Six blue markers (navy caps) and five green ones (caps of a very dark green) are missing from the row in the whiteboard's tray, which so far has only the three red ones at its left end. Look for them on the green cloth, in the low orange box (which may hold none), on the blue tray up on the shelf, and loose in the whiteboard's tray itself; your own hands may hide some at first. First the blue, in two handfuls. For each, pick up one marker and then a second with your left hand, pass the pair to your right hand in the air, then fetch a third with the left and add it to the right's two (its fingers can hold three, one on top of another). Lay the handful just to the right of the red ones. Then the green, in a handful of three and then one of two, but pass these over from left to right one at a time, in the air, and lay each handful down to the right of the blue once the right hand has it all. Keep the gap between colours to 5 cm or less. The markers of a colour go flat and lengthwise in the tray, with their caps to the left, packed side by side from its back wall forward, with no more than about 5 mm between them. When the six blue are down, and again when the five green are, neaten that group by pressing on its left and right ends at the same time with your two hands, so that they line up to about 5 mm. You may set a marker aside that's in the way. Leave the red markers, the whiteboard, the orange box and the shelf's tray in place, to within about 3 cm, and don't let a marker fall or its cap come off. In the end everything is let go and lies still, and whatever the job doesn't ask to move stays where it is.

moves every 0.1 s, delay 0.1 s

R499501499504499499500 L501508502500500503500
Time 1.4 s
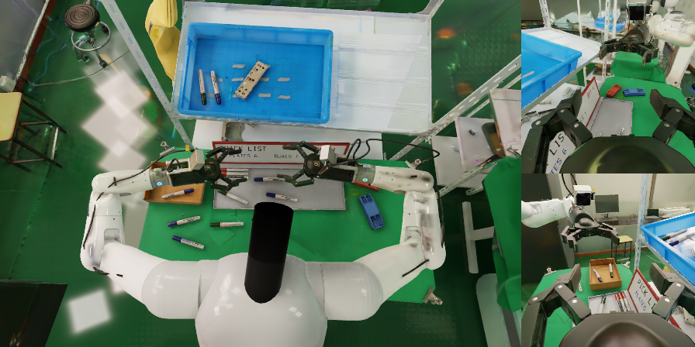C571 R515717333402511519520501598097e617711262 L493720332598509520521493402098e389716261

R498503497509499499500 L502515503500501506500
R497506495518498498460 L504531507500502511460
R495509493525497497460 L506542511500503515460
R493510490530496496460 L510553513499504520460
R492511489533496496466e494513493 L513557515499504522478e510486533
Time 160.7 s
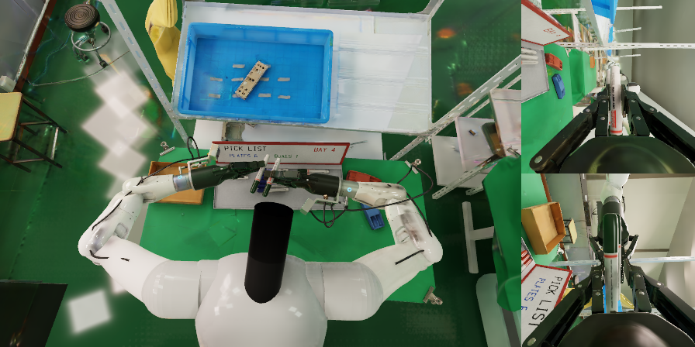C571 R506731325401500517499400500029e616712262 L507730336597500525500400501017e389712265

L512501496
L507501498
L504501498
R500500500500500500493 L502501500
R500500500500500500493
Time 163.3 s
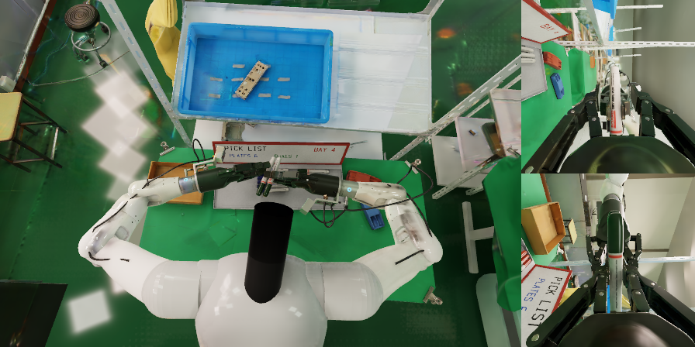C571 R506731325401500517500400500017e616712262 L511731335597500525500400501046e389713264

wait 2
L497500501
L494500502
L487500506
L480500508501500500500
R504505502498500497490 L482504509507502503460
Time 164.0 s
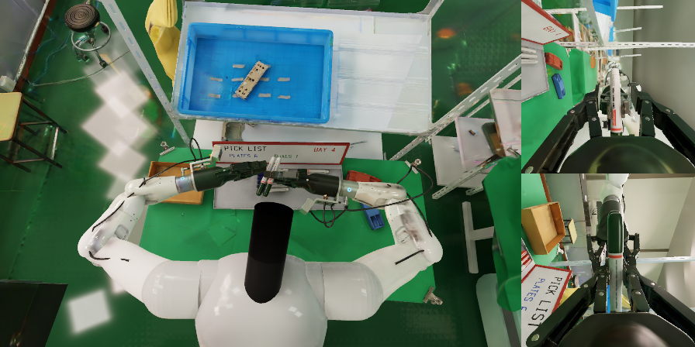C571 R506731325401500517500400500017e616711262 L506731336597500525500400500046e389712266

R509510504497500494490 L487508507512504506460
R522520510494502488490 L500514504520506510465
R531529513491503483490 L510519501526508514485
R541536517490504478490 L517521499530510515500
R546539518488505475490 L517523500531511515500
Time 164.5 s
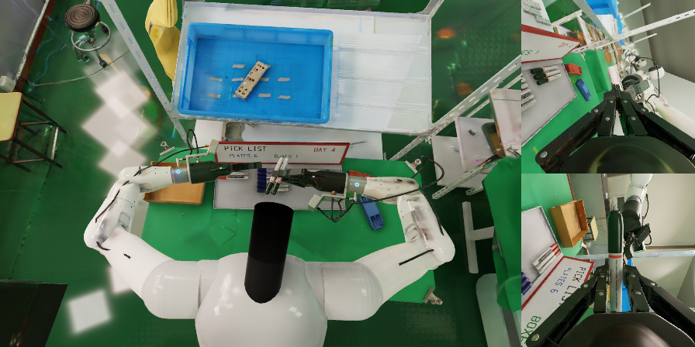C571 R516740329404521517480403512017e620703263 L504737339598510518516407466000e393711273

R549542518487507473490 L518525499531513515500
R549543517486507473490 L518524500531514515500
R546545515485509473490 L518525500530514514500
R543546513484510473490 L518526501530514514500
R536547509483512474490 L517527503530515514500
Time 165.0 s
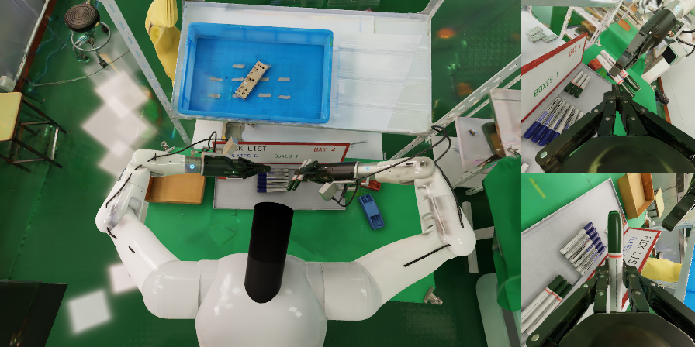C571 R542765338432571516442434547017e621686271 L514751339595532506521452415000e400709285

R533547507481515475490 L516525504531517513500
R527545501481518478490 L516526504530517513500
R524543498481521481490 L515526504529517513500
R520539492481523485490 L515526504530519512500
R517535490481526487490 L515526505530519512500
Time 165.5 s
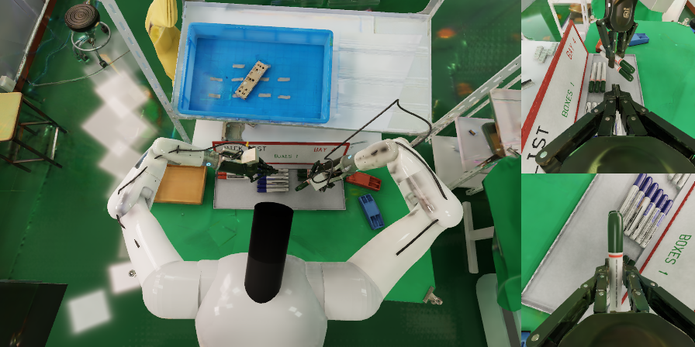C571 R555786338463593505449476582017e613681285 L520763340587550500499502400000e408707293

R514532487482527489490e475510525 L515526505529519512500
R512529486483527491490e476513521 L515525506529520511500
R508523486486523493490 L515526507529521511500
R505518489490519495490 L516526507529521511500
R502511493494511497490 L516526508528522511500
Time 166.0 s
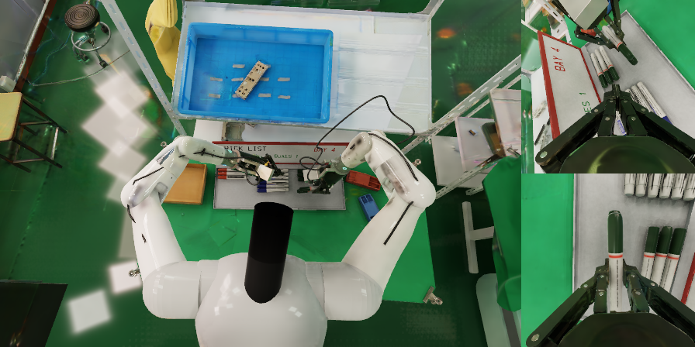C571 R561800332478597490492508599017e602684296 L527777343575566502460548422000e416706300

R502506496497505498490 L515526508528522510500
L514526508528522510500e519509504
L514527507528523510500
L514524505524521509500
L512521505521519508500
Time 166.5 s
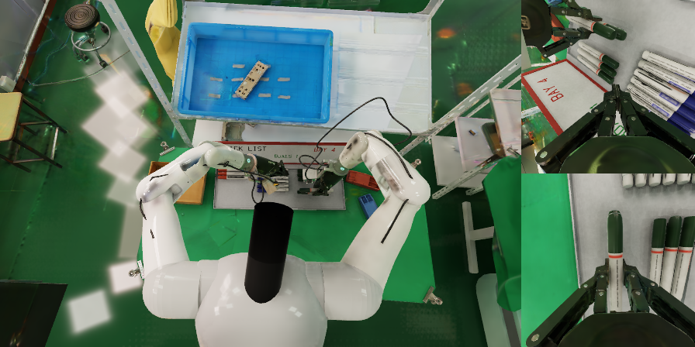C571 R562803331479597488500513599017e600685297 L533791347564576511427564475000e425708303

L509515503515514505500
L507510500510509503500
L505505499505504502500
L504502498
L502500498
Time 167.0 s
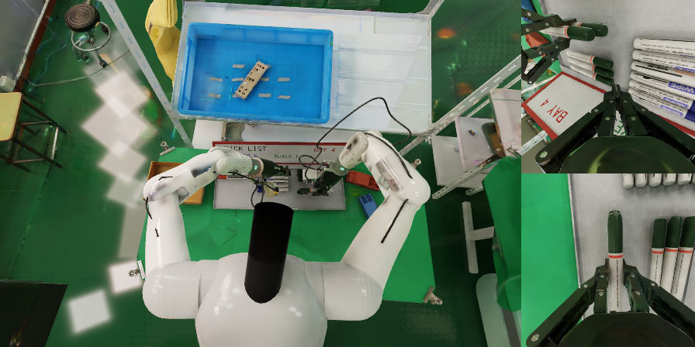C571 R562803331479597488500513599017e600685297 L535797349560578516420561501000e429710303

L501500498
hold
hold
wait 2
R500503501
R500507501
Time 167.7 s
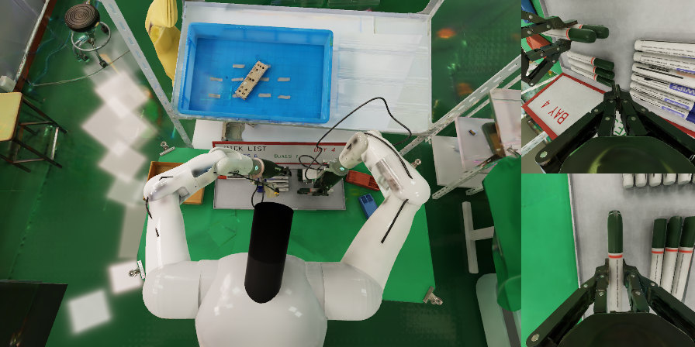C571 R562803331480597487500513599017e600686298 L536797349560578516420561501000e429710303

R500511501
R500513501
R500510501
R500506501
R501502501500500500514
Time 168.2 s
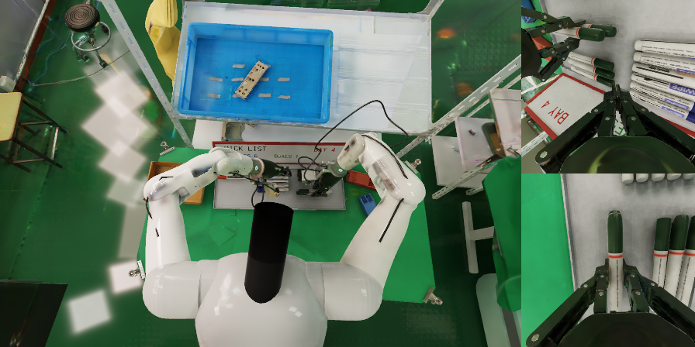C571 R561808331479597487500513599017e598688298 L536797349560578516420561501000e429710303

R501501500500500500507
R500500500500500500505
hold
hold
hold
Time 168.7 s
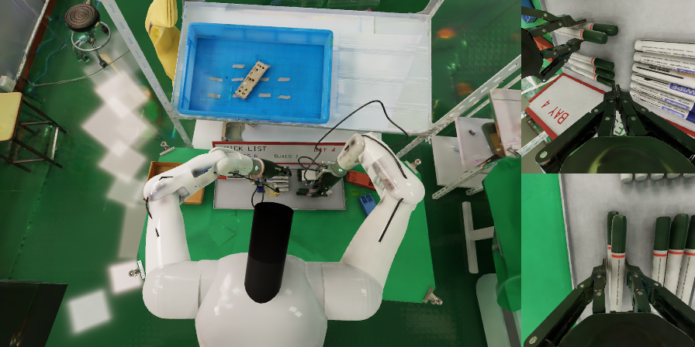C571 R562808331480597487500513599024e598688298 L536797349560578516420561501000e429710303

R500498500
R500495500
R500491500
R501488501
R501491504501501501500
R500495506502501501500
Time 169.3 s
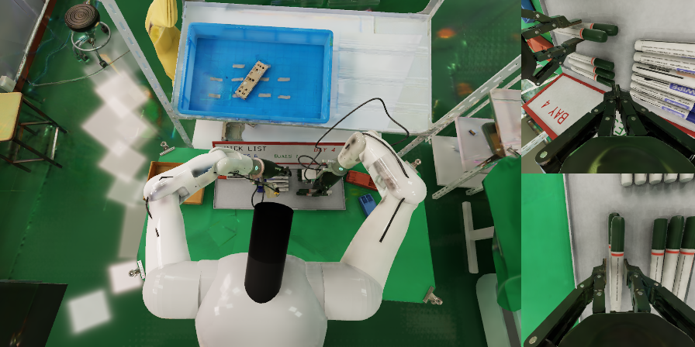C571 R562805331480597487500513599024e599687298 L536797349560578516420561501000e429710303

R500498509503500500500
R500498513503500500500
R501498516504500500500
R500498517504500500500
R499497519504500500500
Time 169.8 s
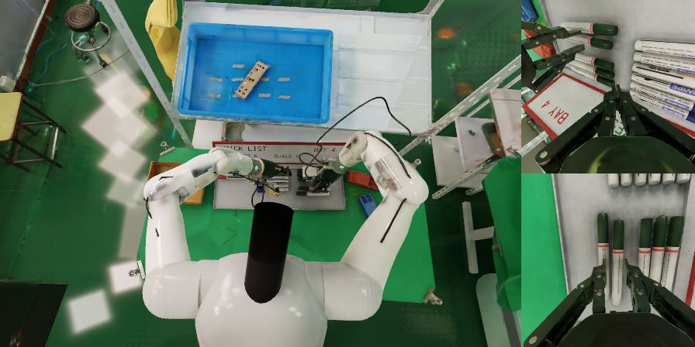C571 R562804336479598492500508600024e599686298 L536797349560578516420561501000e429710303

R500496520505500500500
R499494508503500500477
R500492494500501500477
R502495475496501500487
R503500462493500500500
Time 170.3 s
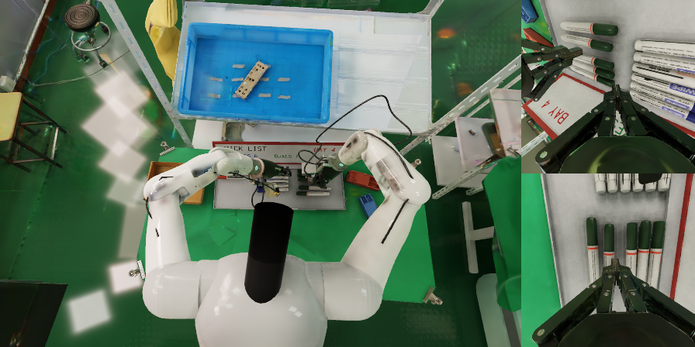C571 R561801339479598495500505600000e600685297 L536797349560578516420561501000e429710303

R502502465493500500500
R501501474495500500500
R501500487
R501500495
hold
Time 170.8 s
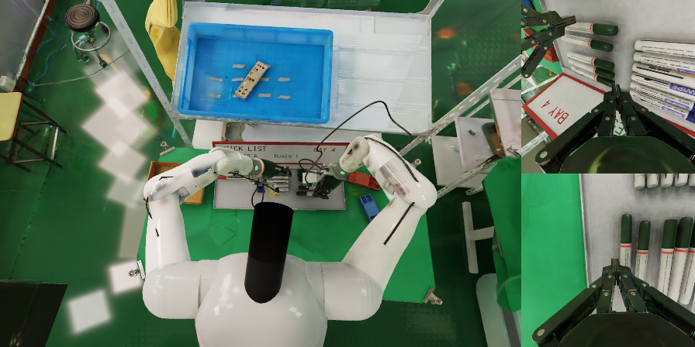C571 R561802327480597487499513599000e603685295 L536797349560578516420561501000e429710303

hold
R501504498
R501508497
R501512498
R501515501
R501511507
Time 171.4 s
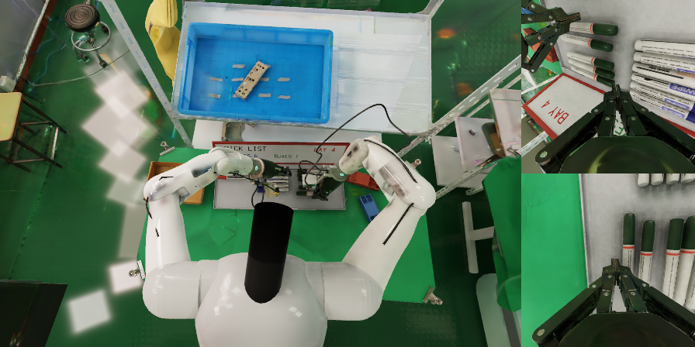C571 R561805326479597487500513599000e603686295 L536797349560578516420561501000e429710303

R500506511
R499502514
R498500514
R498499514
R498499513
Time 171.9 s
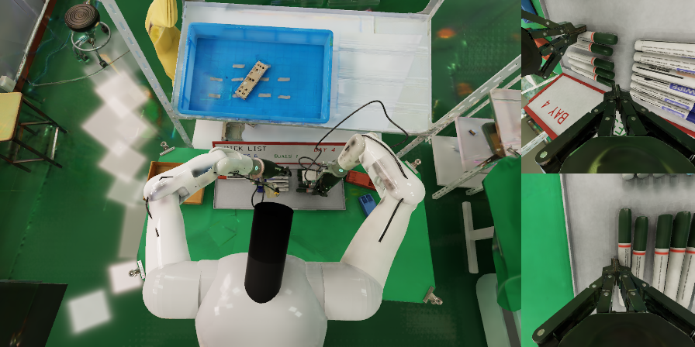C571 R562808331480597487500513599000e598688298 L536797349560578516420561501000e429710303

R498499511
R497499509
R498499505
R498499503
R498499501
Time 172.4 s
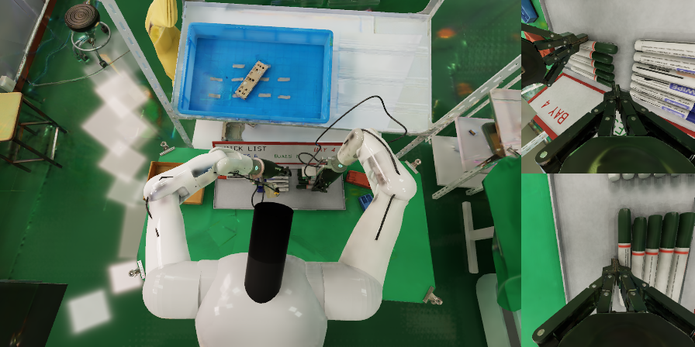C571 R562808335480597487500513599000e594689301 L536797349560578516420561501000e429710303

R498499500
R498499499
R500499499
R500493496
R500486495
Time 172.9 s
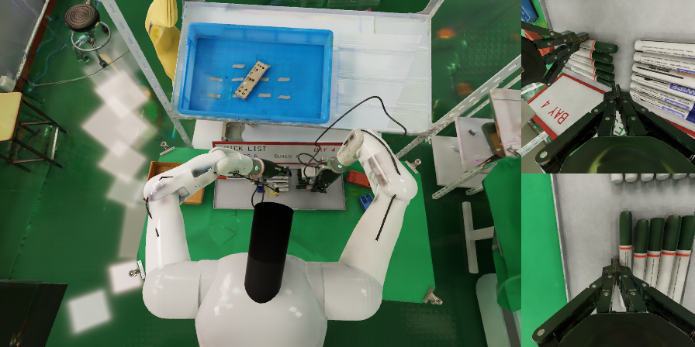C571 R561807334479597487500513599000e595689301 L536797349560578516420561501000e429710303

R502483496
R503483496
R502490498
R502497499
hold
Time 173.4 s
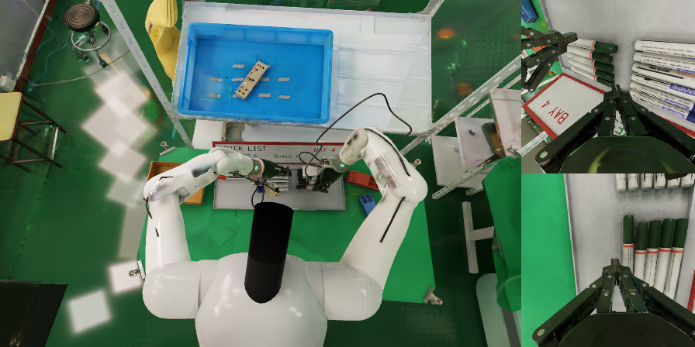C571 R561801333479597488500513599000e598685299 L536797349560578516420561501000e429710303

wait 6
R502500501502496501500 L503504495500502499500
R504499502503492501500 L507508489500504499500
R509498504505484501500 L509512482500504499500
R512496507507477501500 L512513478500505499500
R517496508509472501500 L510512480500505500500
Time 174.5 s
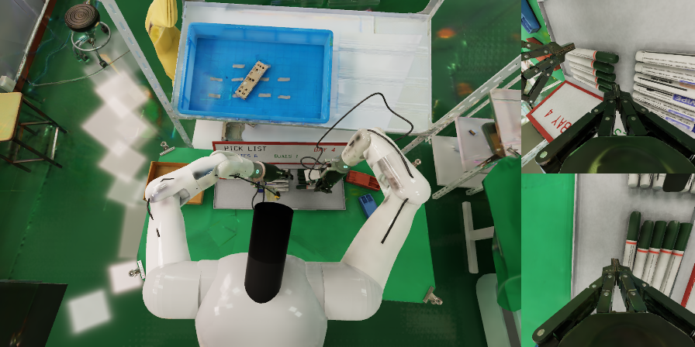C571 R564801333480597489481508598000e600684297 L538800344562578513421562506000e429713302

R518496509511468501500 L508508486500504500500
R520497509511467500500 L505504494
R520497510511467499500 L502502497
R519499509510467499500
R519500509510467499500
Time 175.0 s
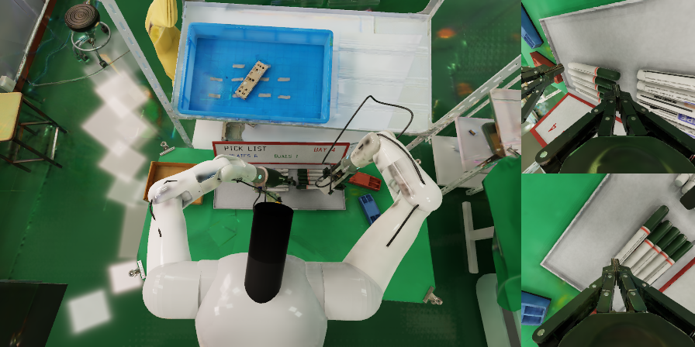C571 R575799337485599497424491564000e606683292 L541803339562578511422562510000e431715301

R519502508509467498500
R520504507509467497500
R517504506508471497500
R515504505507475497500
R510503504505482498500 Le498495502
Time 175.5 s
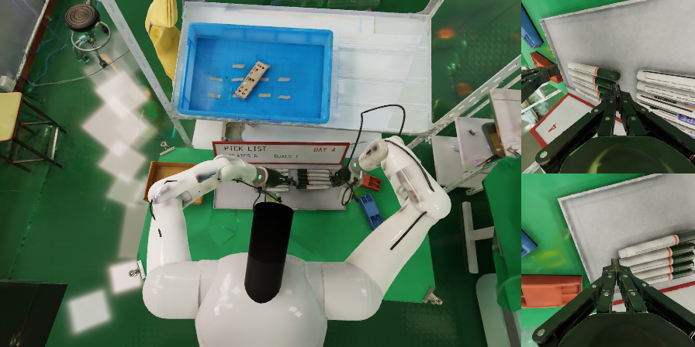C571 R583801339489599503402489515000e610684288 L541803339562578511422562509000e431715302

R507502503503488499500 Le498494503
R503500503502494500500 L499498503
R501499503 L499499502
R500499502
R499500502
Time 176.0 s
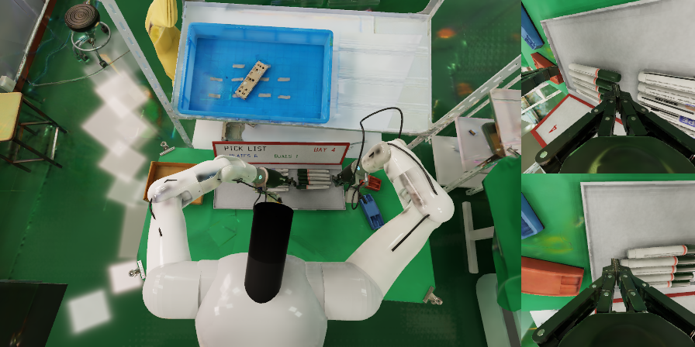C571 R586802339490599505400490500000e612684287 L541803339562577510422562509000e431714302

R499500502
hold
hold
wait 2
R500503501 L500503501
R501506502 L500506501
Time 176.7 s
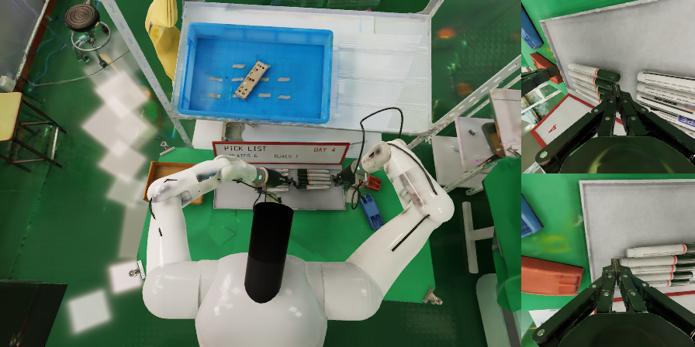C571 R586802340490599506401490500000e612684287 L541803339562577511422562510000e430713302

R500505501 L500506500
R499505501 L502506498
R500506501 L502507499
R500505501 L502506499
R499505502 L502506498
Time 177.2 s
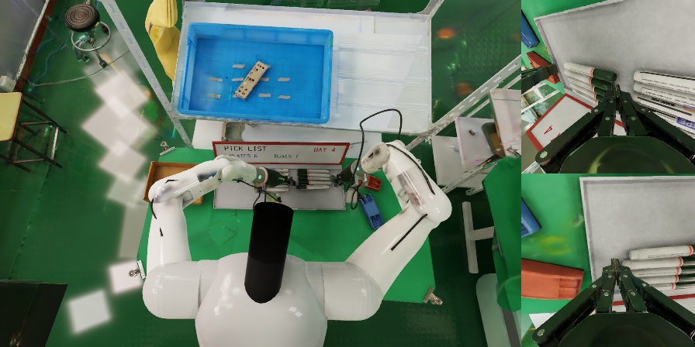C571 R586804340490599506401490500000e611686287 L541805340562578511422561510000e431715302

R499506502 L502507499
R499505501 L502507498
R500505501 L502507498
R500506502 L502507499
R499505501 L501506499
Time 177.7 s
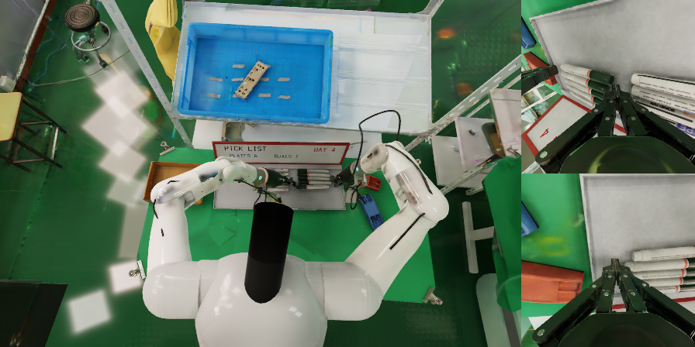C571 R587807341490599506400490500000e610687288 L541808340562578511422561510000e432716301

R496502501 L503503498
R494501501 L504501498
R493500500 L505501498
R493500500 L504502499
R494500500 L504501499
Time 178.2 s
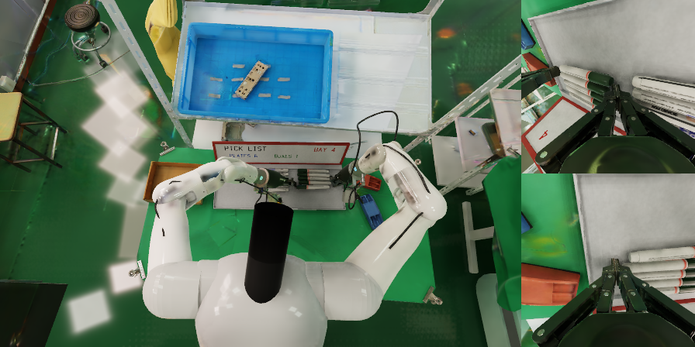C571 R585808341490599506401490500000e610688288 L542809340562577511422562510000e433716301

R494500500 L504501498e502496503
R494500500 L504501498
R494500500 L504500500
R494500500 L505500500
R494500500 L504500500
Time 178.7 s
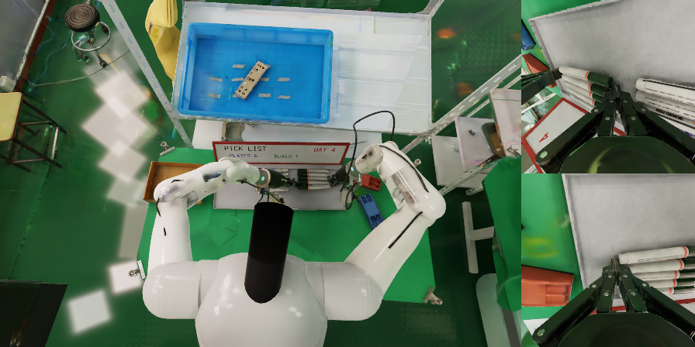C571 R583808341490599506400490500000e609688289 L544810340562578511422561509000e434716302

R492500500 L505499500
R500500500 L500500500
R500500500500500500500
hold
hold
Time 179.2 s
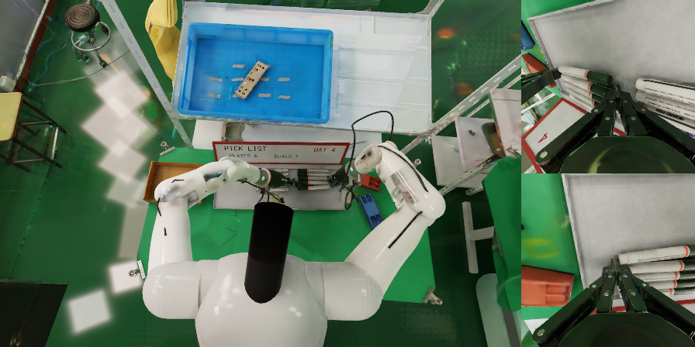C571 R582808341491599506400491500000e609688289 L544810340562578511422561509000e435715302

hold
hold
R501500500 L500500500
R503500500 L499499500
R504500502 L497499501
R505500504 L496499502
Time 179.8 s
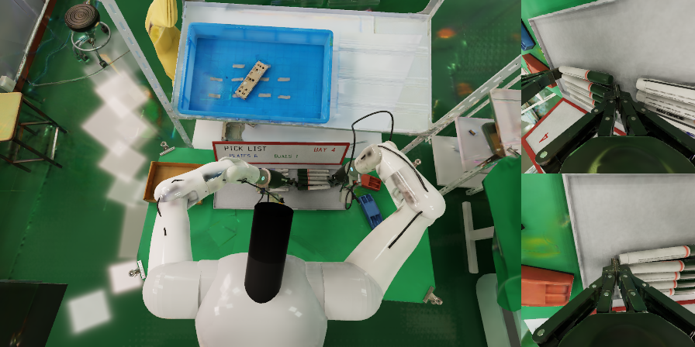C571 R583808341491599506400491500000e609688289 L544809340562577510422562510000e435716302

R503500513 L497500512
R499499522 L498500522
R495499517 L501499518
R494500507 L504498508
R495500501 L503500501
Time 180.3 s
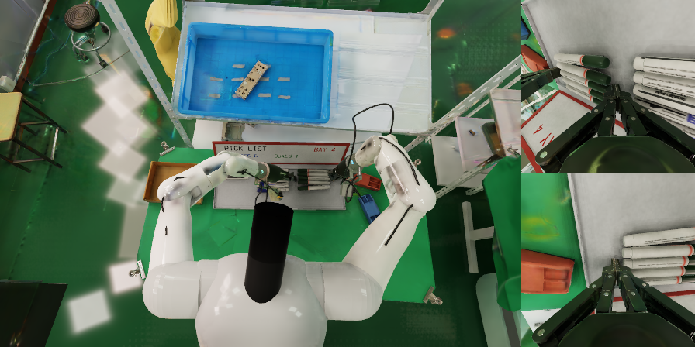C571 R584808348491599506400491500000e604688293 L543809347562577511422562509000e437715303

R495500500 L503499501
R496500499 L503499500
R498500500
R501500500
R502500500 L498500501
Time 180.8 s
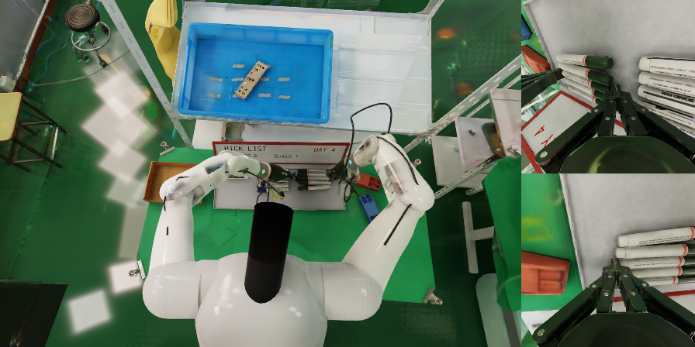C571 R582808348490599506400490500000e603688294 L544809347563577511422562509000e439715304

R504500501 L496500501
R506500502 L495501501
R503500511 L496501511e505494504
R500500520 L498500520e514492507
R495499518 L500499519
